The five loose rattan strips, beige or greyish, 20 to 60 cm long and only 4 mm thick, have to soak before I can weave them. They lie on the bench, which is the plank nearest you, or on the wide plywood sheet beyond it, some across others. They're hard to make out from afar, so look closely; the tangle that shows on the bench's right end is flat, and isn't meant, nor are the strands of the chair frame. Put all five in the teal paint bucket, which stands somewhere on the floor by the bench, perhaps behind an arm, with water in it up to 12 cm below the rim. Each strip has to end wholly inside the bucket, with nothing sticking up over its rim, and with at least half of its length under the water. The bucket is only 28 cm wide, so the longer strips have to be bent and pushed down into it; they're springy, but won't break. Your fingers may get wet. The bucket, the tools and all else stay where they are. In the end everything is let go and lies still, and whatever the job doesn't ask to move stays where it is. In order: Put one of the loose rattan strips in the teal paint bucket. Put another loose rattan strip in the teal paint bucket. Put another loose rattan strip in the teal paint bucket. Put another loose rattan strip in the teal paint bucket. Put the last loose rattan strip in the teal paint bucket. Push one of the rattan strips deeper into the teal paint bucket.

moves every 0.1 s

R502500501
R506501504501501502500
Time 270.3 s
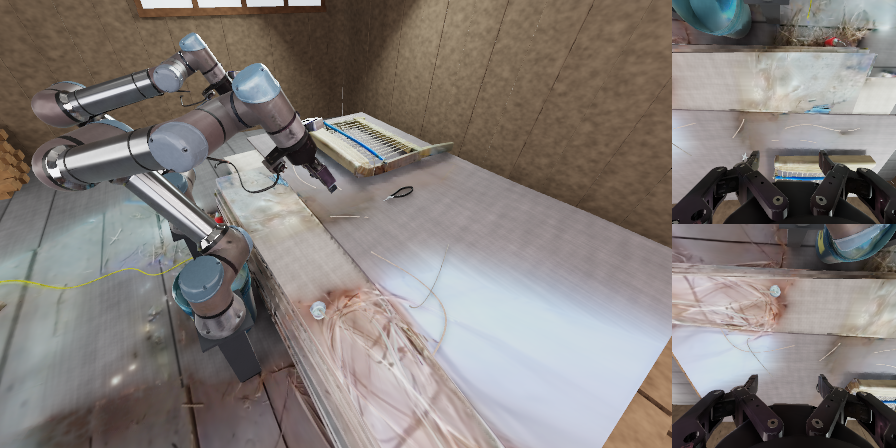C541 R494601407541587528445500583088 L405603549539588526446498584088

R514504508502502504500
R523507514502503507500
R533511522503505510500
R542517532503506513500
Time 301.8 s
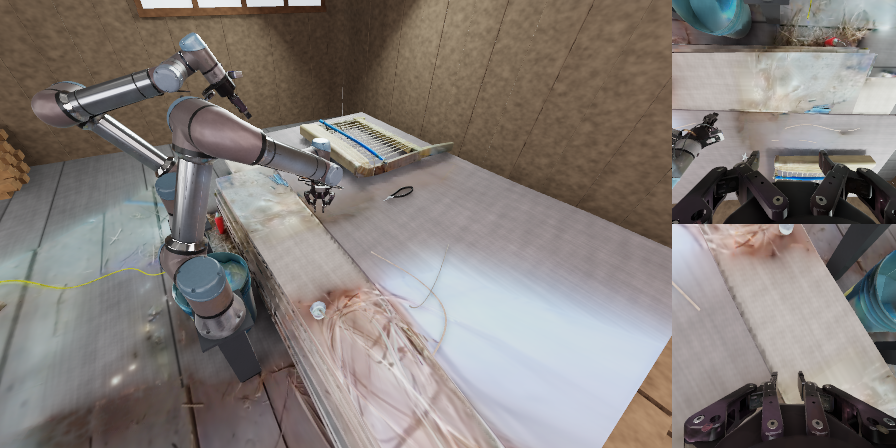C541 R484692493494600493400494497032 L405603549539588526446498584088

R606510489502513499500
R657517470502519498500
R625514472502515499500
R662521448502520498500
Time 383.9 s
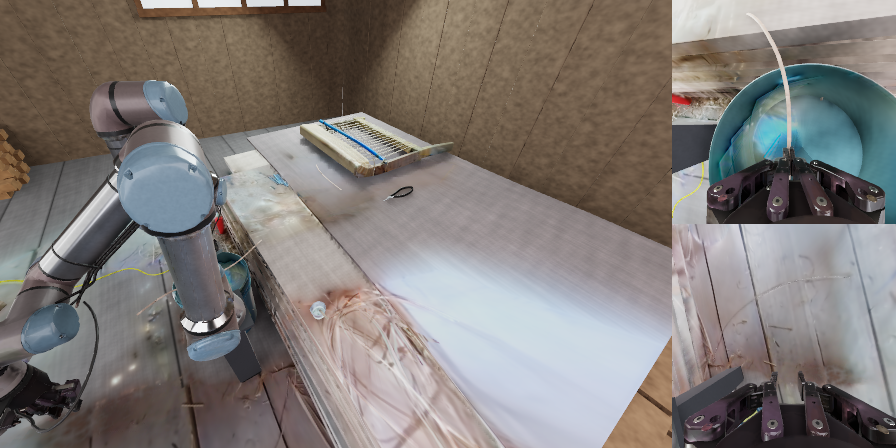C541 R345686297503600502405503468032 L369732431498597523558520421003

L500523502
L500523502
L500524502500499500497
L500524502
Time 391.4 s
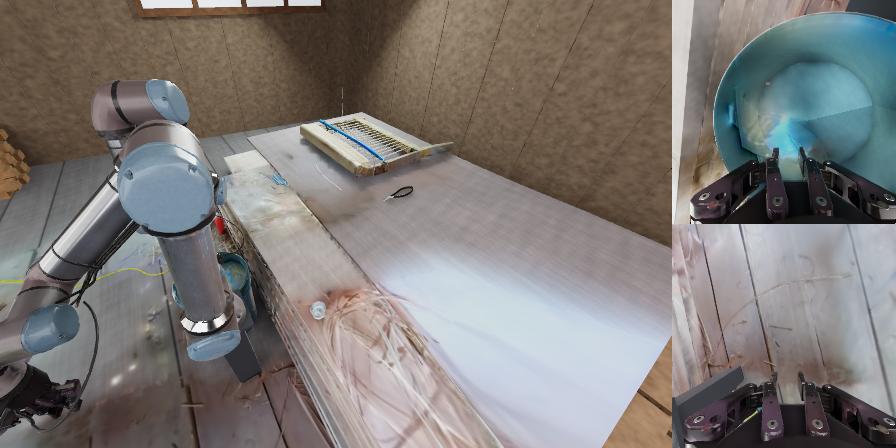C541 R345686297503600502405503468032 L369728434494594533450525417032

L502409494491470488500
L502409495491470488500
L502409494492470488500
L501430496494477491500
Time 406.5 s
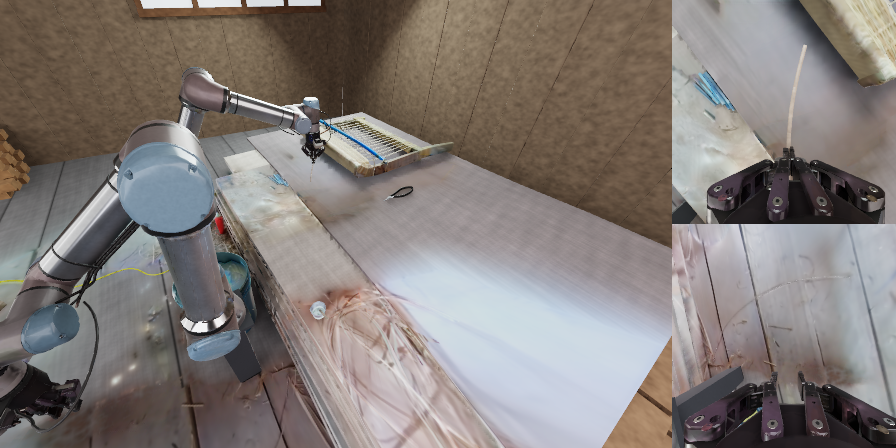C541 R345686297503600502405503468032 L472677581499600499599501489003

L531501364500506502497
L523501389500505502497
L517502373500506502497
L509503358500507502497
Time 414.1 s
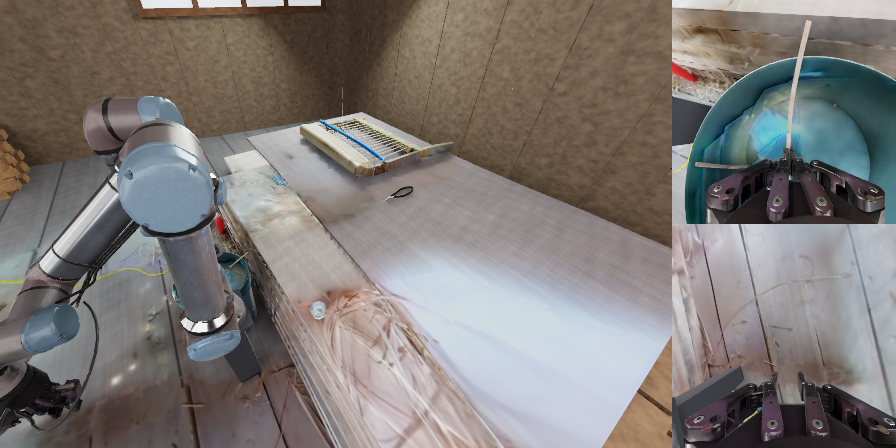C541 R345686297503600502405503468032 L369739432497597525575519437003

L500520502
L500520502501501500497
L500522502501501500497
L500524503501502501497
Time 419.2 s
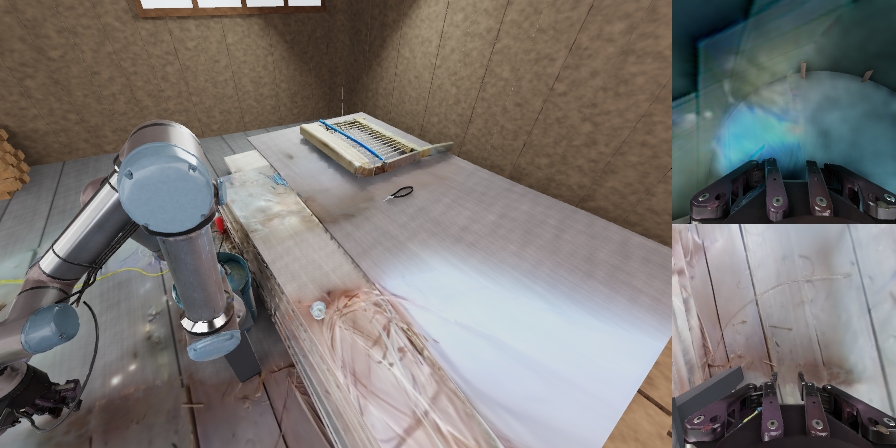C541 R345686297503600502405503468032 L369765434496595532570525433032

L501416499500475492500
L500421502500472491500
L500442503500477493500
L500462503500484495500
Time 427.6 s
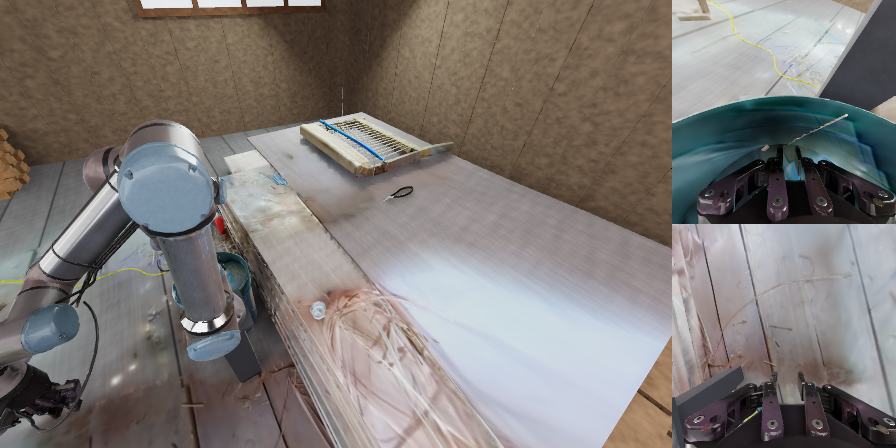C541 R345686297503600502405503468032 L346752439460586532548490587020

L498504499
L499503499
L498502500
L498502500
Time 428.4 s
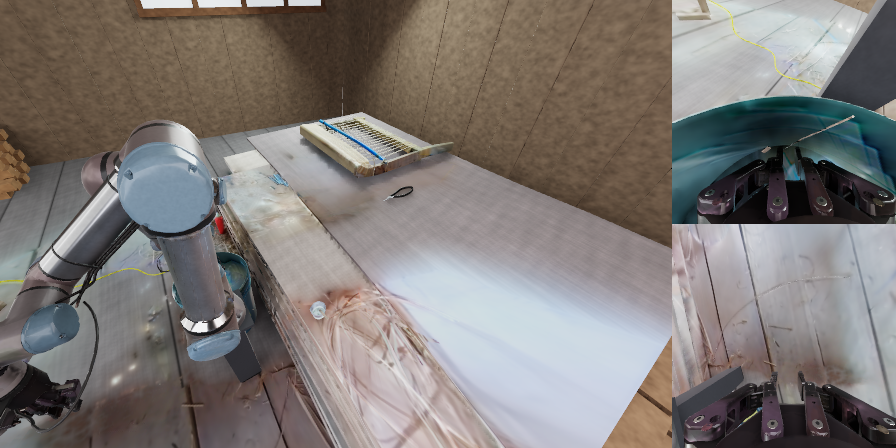C541 R345686297503600502405503468032 L345753439460586532548490587020

L496500502
L496500502
L496500502
L496500502
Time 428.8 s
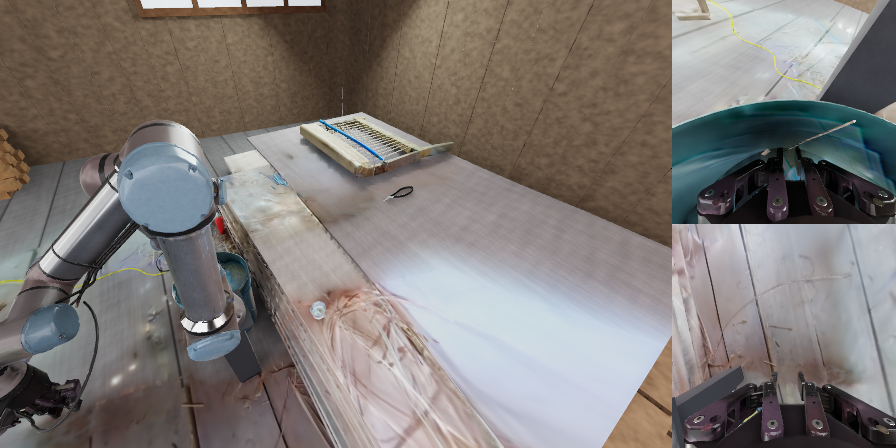C541 R345686297503600502405503468032 L344753440460586532548490587020

L496500502
L496500502
L496500502
L500500500
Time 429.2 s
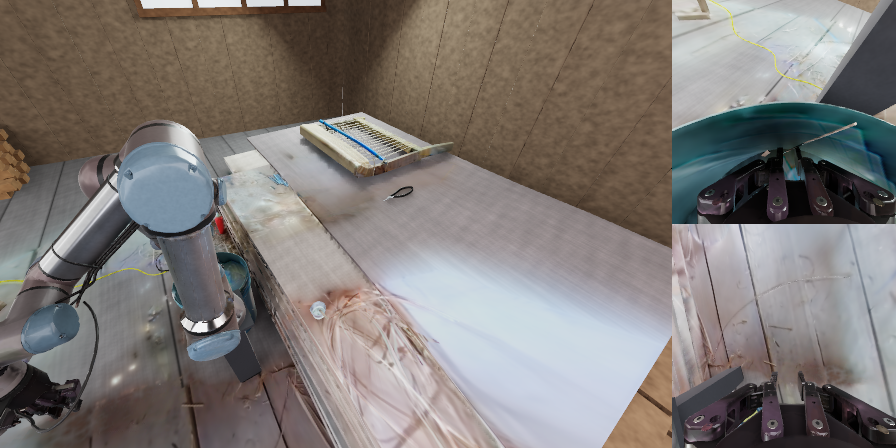C541 R345686297503600502405503468032 L344753440460586532548490587020

L500500500
L501499500
L502499500
L502498499
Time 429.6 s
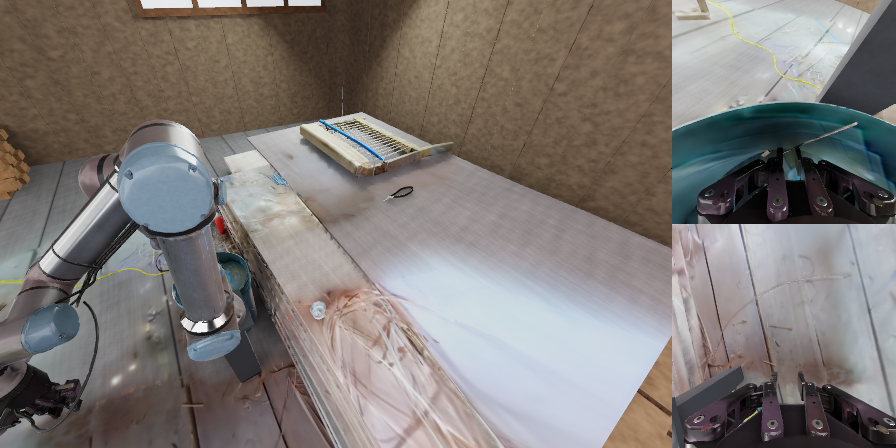C541 R345686297503600502405503468032 L344753440460586532548490587020

L503498498
L502498498
L502499498499500500480
L501500498499500500480
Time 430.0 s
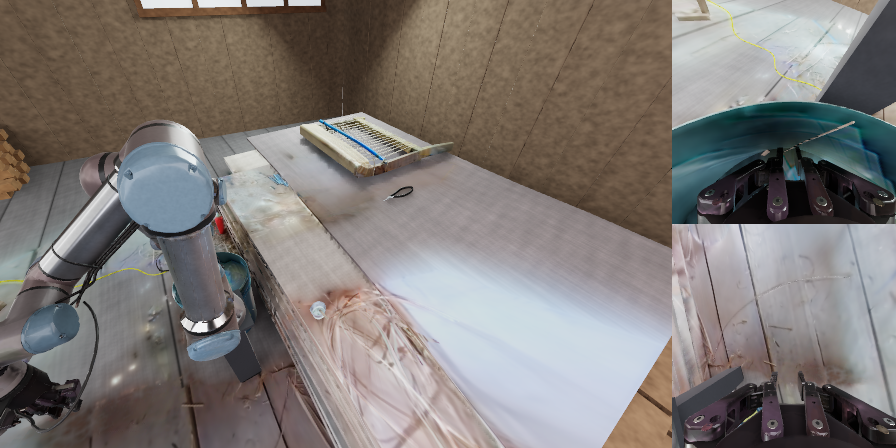C541 R345686297503600502405503468032 L344753440460586532548490587020

L501500498499500500480
hold
L501500499500500500491
hold
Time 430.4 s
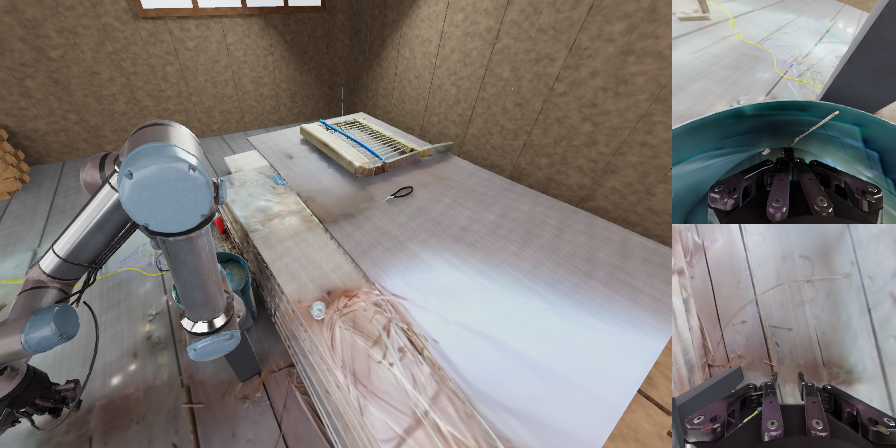C541 R345686297503600502405503468032 L344753439460586532548490587000

hold
hold
hold
hold
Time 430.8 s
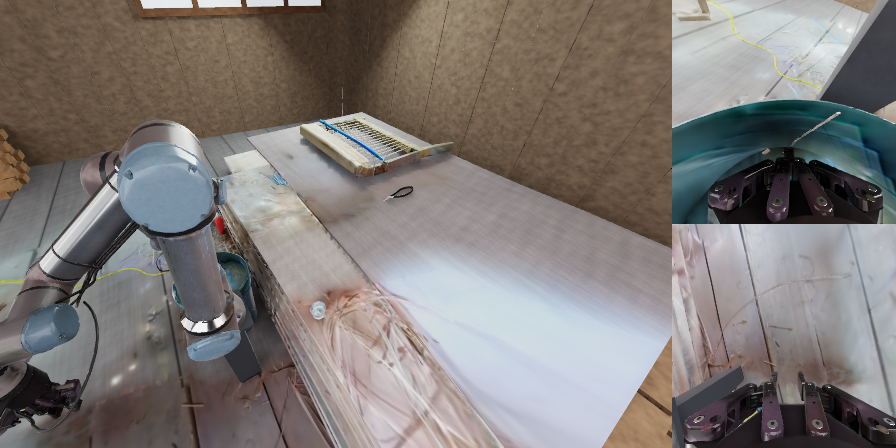C541 R345686297503600502405503468032 L344753439460586532548490587000

hold
hold
L502501499
L503502498
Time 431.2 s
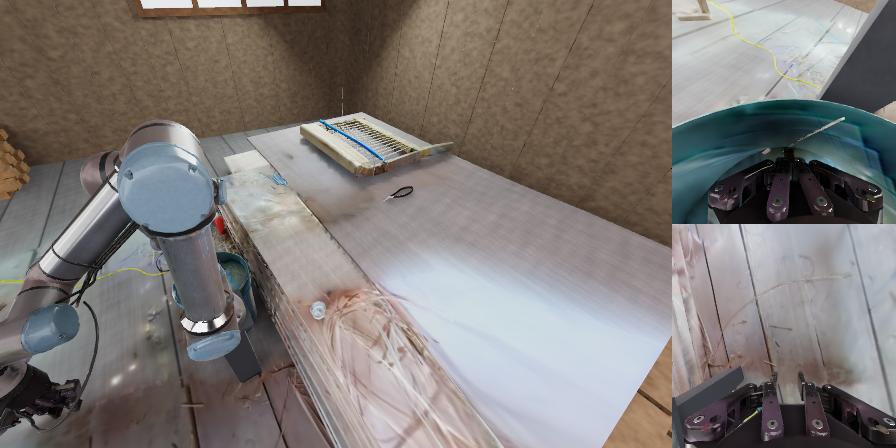C541 R345686297503600502405503468032 L345753439460586532548490587000

L505503498
L506504497
L506504497
L506504497
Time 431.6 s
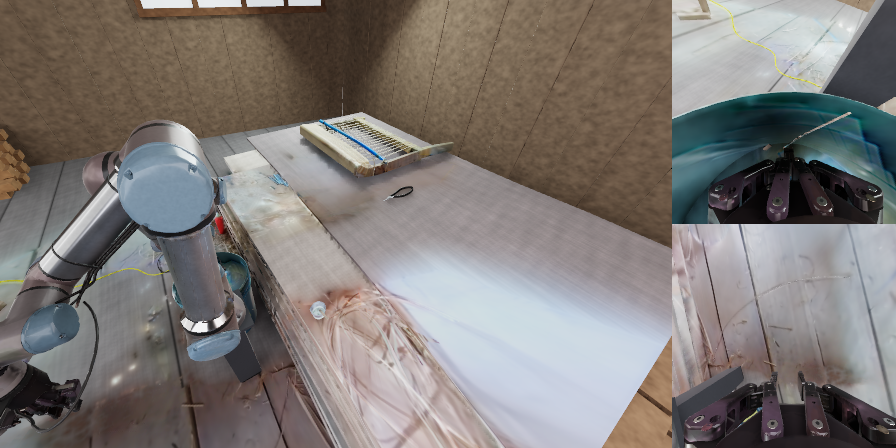C541 R345686297503600502405503468032 L346754438460586532548490587000

L506504498
L505503498
L505503499
L504503499
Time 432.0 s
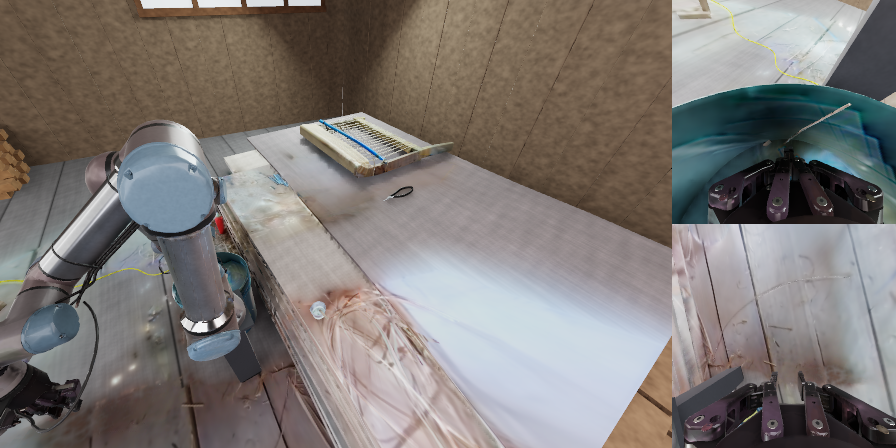C541 R345686297503600502405503468032 L347755438460586532548490587000

L504502499
L503502499
L503502499
L503502499
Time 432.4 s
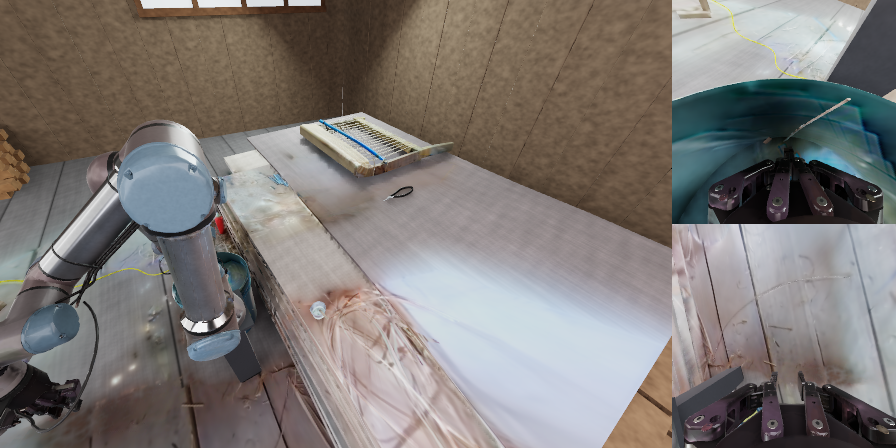C541 R345686297503600502405503468032 L348755437460586532548490587000

L503502499
L503503499
L503503499
L503503499
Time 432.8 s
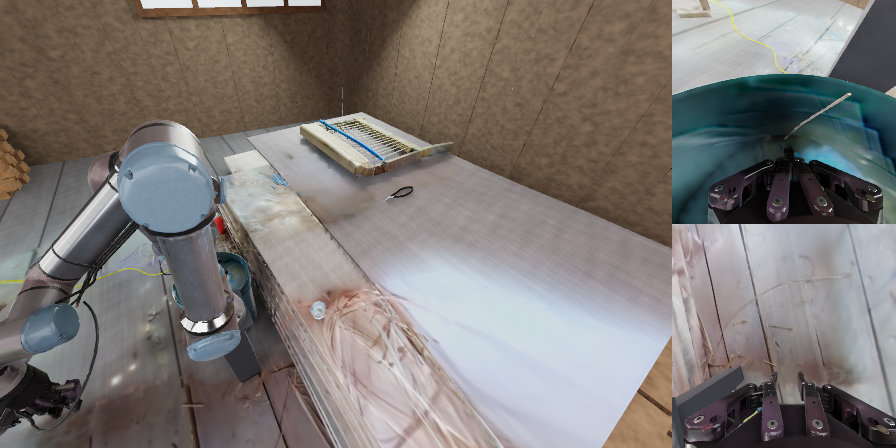C541 R345686297503600502405503468032 L349755437460586532548490587000

L503502500
L503502500
L502501500
hold
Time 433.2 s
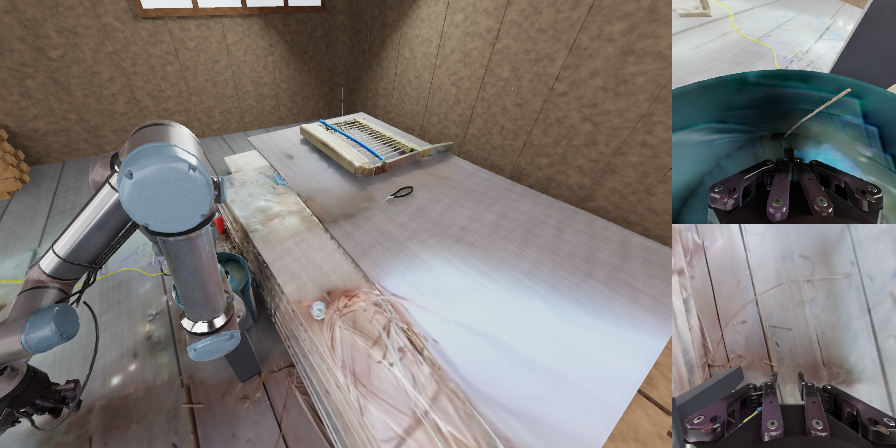C541 R345686297503600502405503468032 L349756436460586532548490587000

hold
hold
hold
L500501501500500500518
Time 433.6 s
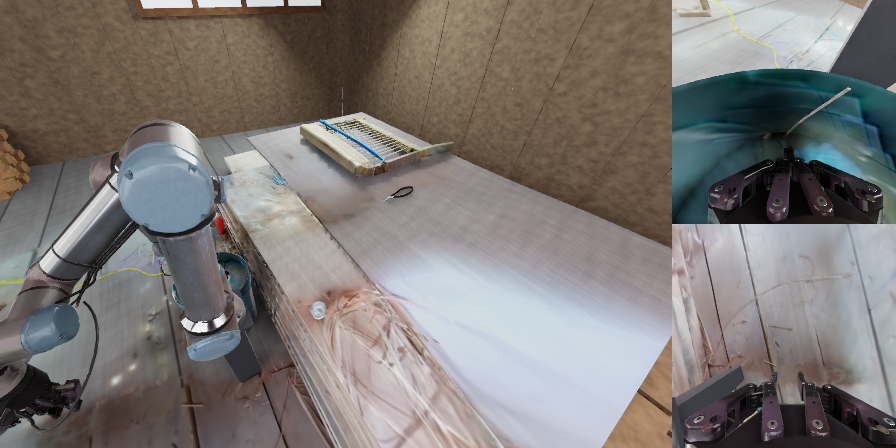C541 R345686297503600502405503468032 L350756436460586532548490587000

L499502501500499500518
L499503501500499499518
L498504500500499499518
L498504500500498500508
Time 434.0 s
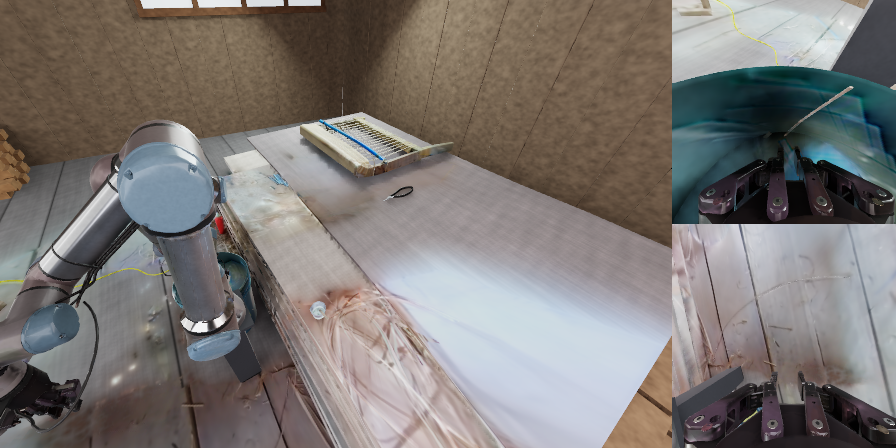C541 R345686297503600502405503468032 L350757437460586532548490587018

L497504500
L497503500
L497503500
L498503499500498500500
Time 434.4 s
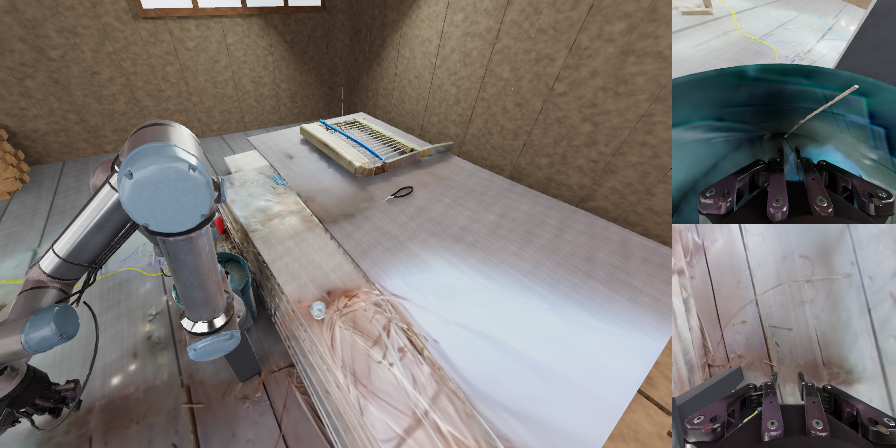C541 R345686297503600502405503468032 L349757437459586531547490588018

L498504499
L498504499
L498504499
L497504499500498500500
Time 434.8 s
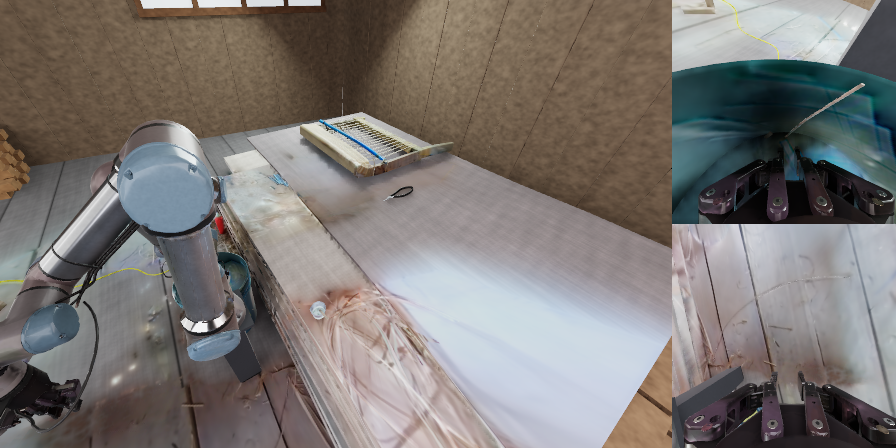C541 R345686297503600502405503468032 L349758437459586531546490588018

L497503499
L497503499
L497503499
L497503500500499500500
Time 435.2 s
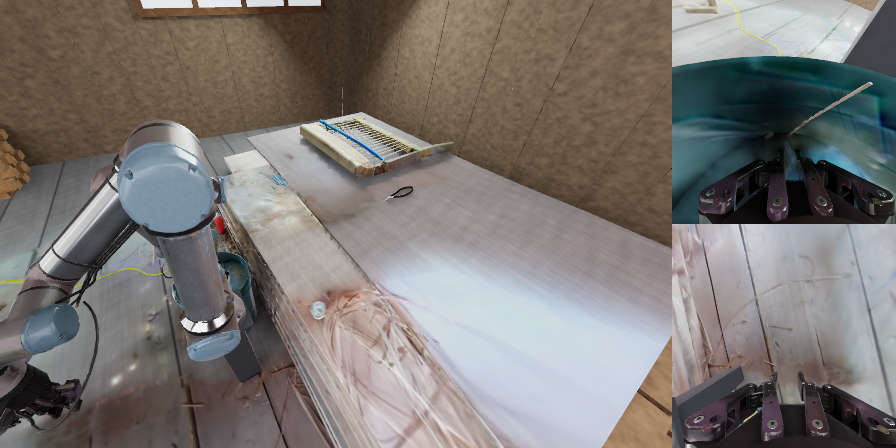C541 R345686297503600502405503468032 L348759437459586530544490589018

L497504500500498500500
L497504499
L497504499
L498504499
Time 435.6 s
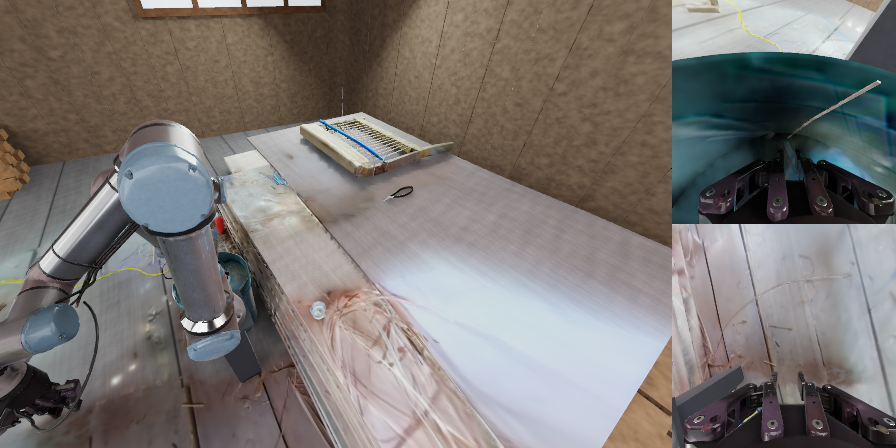C541 R345686297503600502405503468032 L348760437458586530543490590018

L498504499500499499500
L498503499500498499500
L497503499
L497503500
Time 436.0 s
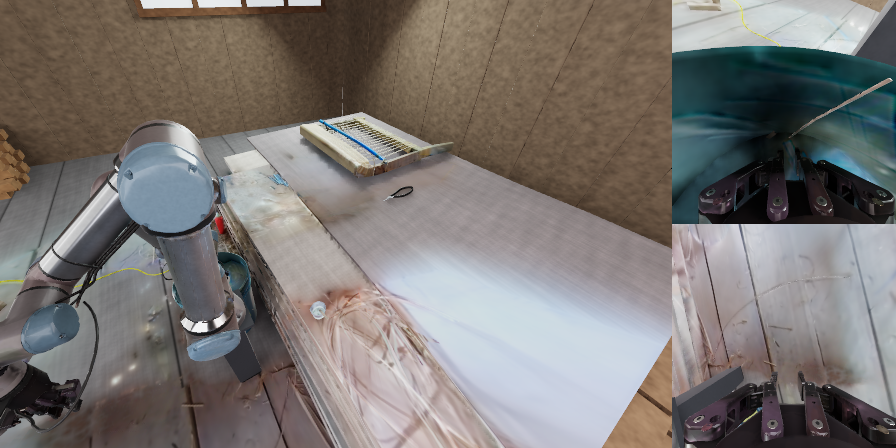C541 R345686297503600502405503468032 L347761436459586529542490590018

L497503500
L497503501501499500500
L497503500
L497504500501498500500
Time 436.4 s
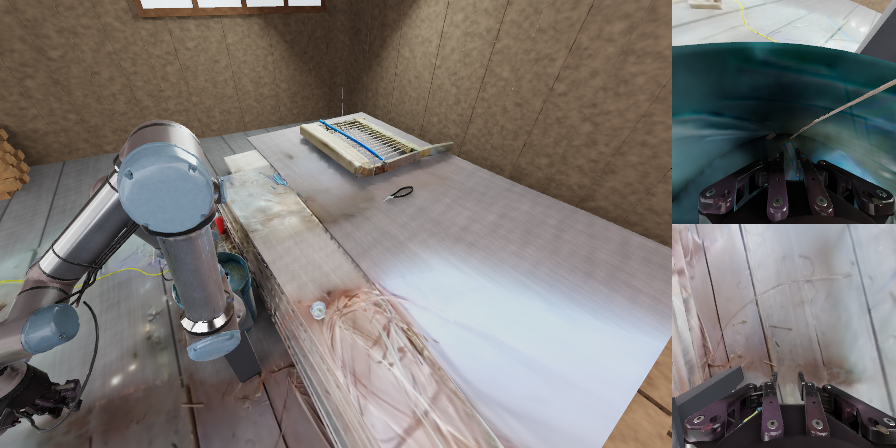C541 R345686297503600502405503468032 L347762437458586529541489590018

L497504499
L497504499
L498504499
L498504499500498500500
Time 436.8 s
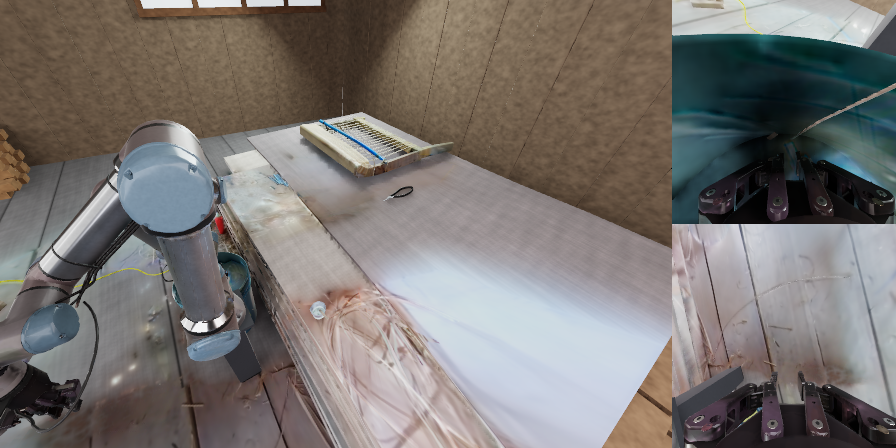C541 R345686297503600502405503468032 L346763437458586529540488591018

L498503499
L497503499
L497503500
L497503500500498500500
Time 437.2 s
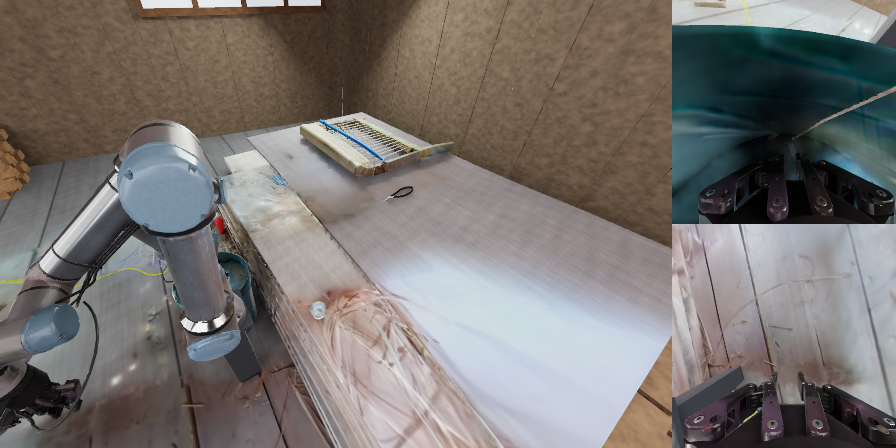C541 R345686297503600502405503468032 L346764437458586529539488592018

L497504500
L497504499
L498503499
L497502499
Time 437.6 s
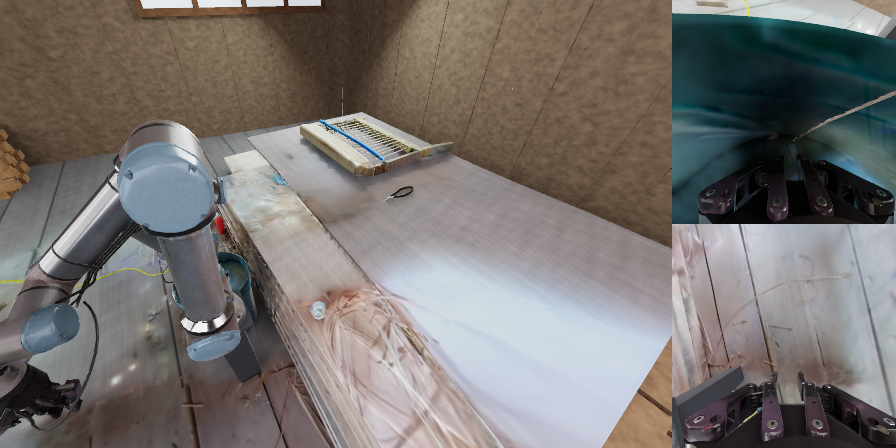C541 R345686297503600502405503468032 L346765437457586528537488592018

L497501500
L496500501
L496500501
L496500502
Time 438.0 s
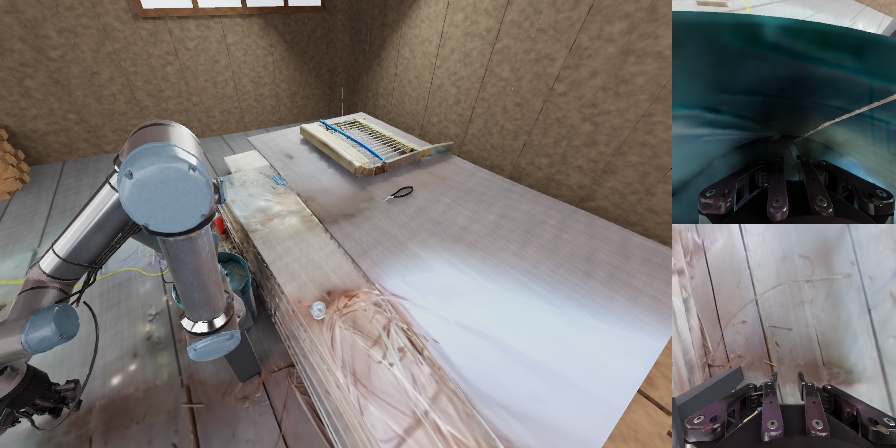C541 R345686297503600502405503468032 L345765437457586528537488592018

L495500502
L495500502
L495499502
L495499502
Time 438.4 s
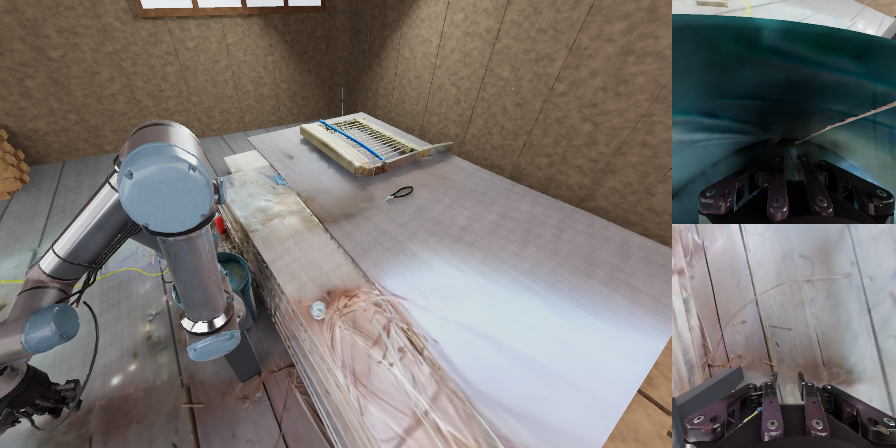C541 R345686297503600502405503468032 L344765437457586528537488592018

L495499502
L495499502
L495500502
L500500500
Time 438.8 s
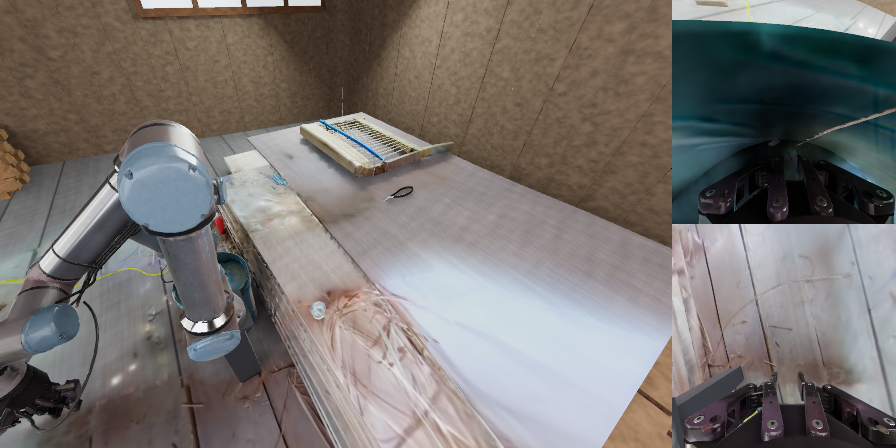C541 R345686297503600502405503468032 L343765437458586528537489592018

hold
L501499500
L502499500
L502498499
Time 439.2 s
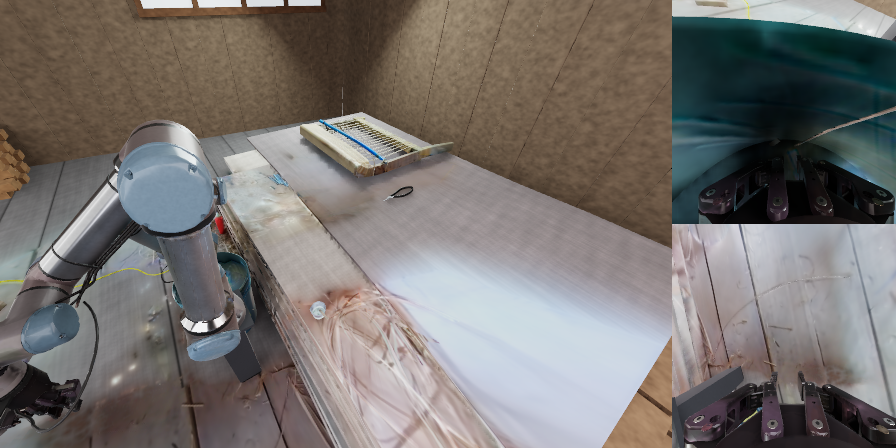C541 R345686297503600502405503468032 L344765437458586528537488592018

L502498498
L501499498499500500494
L500499499499500499494
L499499499499500499482
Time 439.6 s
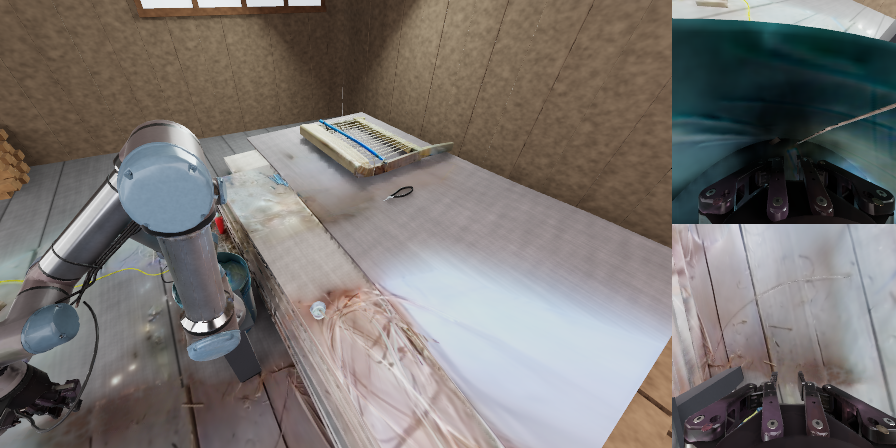C541 R345686297503600502405503468032 L344765437458586528537489592016

L499499500499500500482
L499499501500500500486
L499500501500500500488
hold
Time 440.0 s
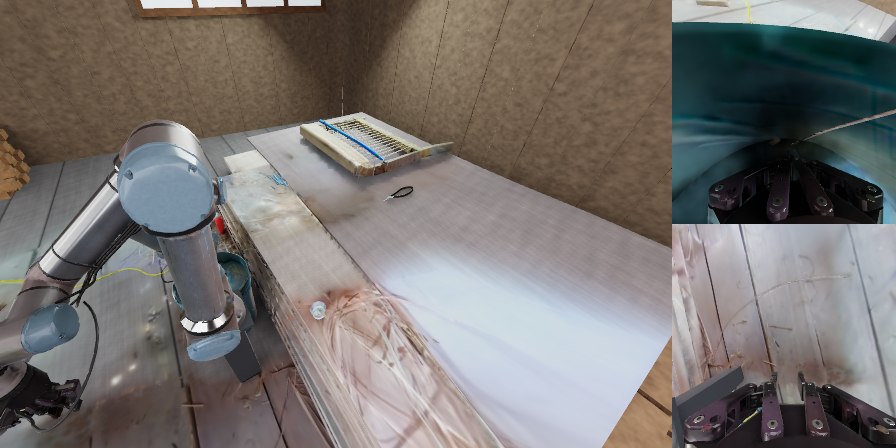C541 R345686297503600502405503468032 L344765437458586527537489592000

hold
hold
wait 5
L502501499
L504502498
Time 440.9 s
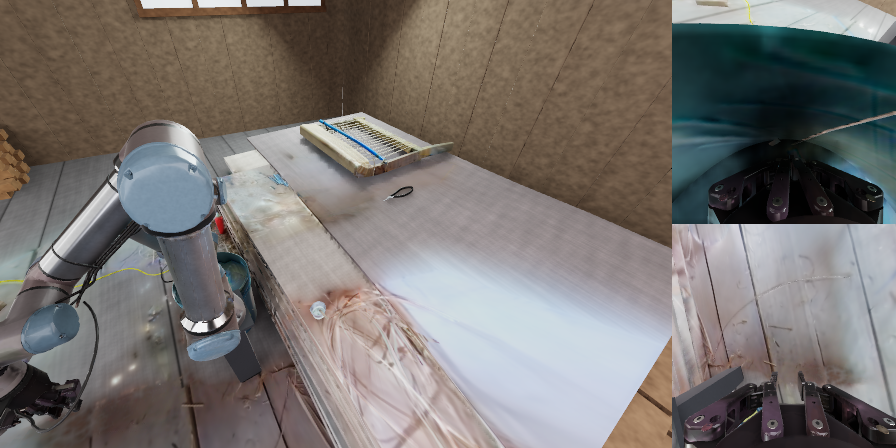C541 R345686297503600502405503468032 L344765437458586528537489592000

L506503497
L508504496
L508504496
L508503495
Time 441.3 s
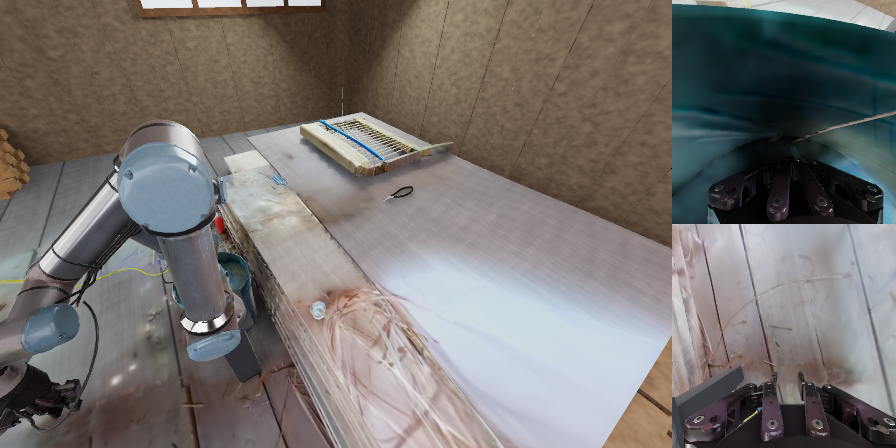C541 R345686297503600502405503468032 L345765437458586528537489592000

L508503496
L507503496
L507503496
L506503496
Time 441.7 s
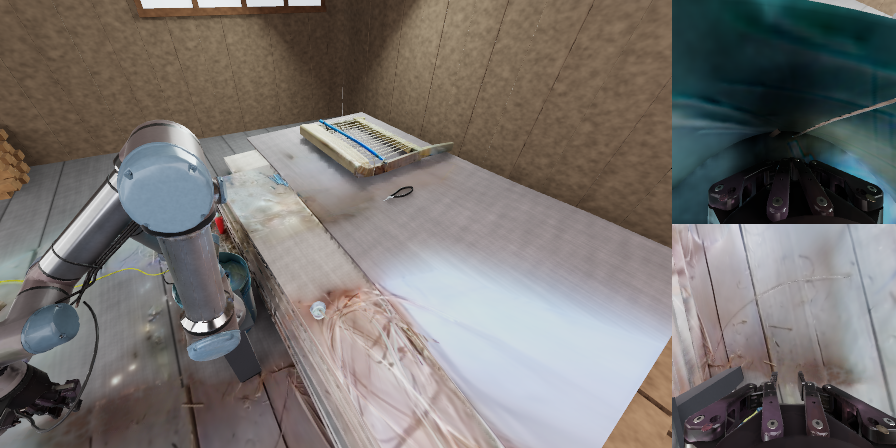C541 R345686297503600502405503468032 L346766436458586528537489592000

L506502496
L505502497
L505502497
L505502497
